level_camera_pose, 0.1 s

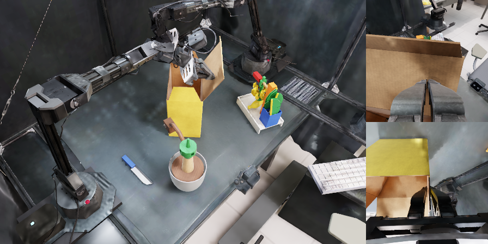R 4 706 868, 44 90 -2, 6 -1 100, 3. L 92 636 711, 84 54 8, 9 0 -100, 0. Camera 918, 0 78 63, 100 0 0
R501676467544590498506499600003 L523659428584554508509500400000

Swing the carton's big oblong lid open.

R501676467544590498506499600000 L530665427584554507509500400000
